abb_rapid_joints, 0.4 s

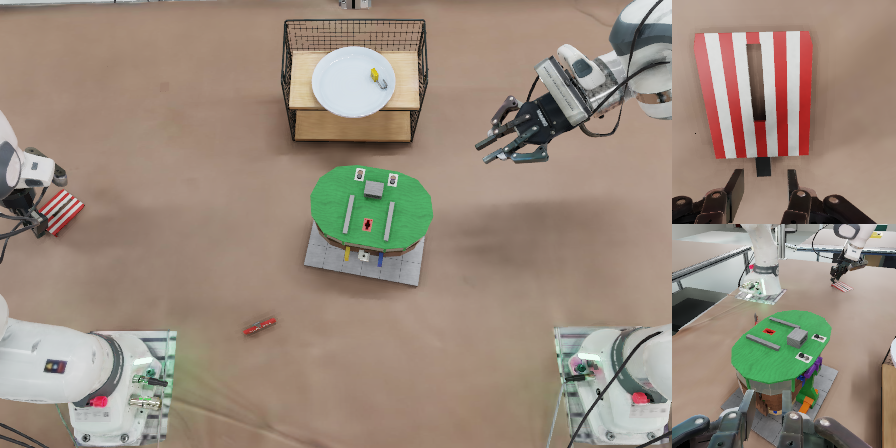R joints 16 -7 -4 -140 61 105 -131, 364 -229 280, -27 82 -50, 95 32 1, 23. L joints -8 15 34 -147 19 147 47, 313 765 36, -32 21 -92, -59 -81 2, 35. Camera -41 28 1065, 32 2 -95, -1 -100 -3
T_ROB_R: MoveAbsJ [15.8,-7.2,-4.0,-139.8,61.3,105.0,-131.3], vmax, fine, tool0;
T_ROB_R: g_MoveTo 23.4;
T_ROB_L: MoveAbsJ [-7.6,14.9,34.3,-146.7,18.6,146.7,46.5], vmax, fine, tool0;
T_ROB_L: g_MoveTo 34.8;

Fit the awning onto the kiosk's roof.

T_ROB_R: g_MoveTo 23.8;
T_ROB_L: MoveAbsJ [-5.5,18.7,32.6,-146.1,15.9,150.0,48.3], vmax, fine, tool0;
T_ROB_L: g_MoveTo 34.6;
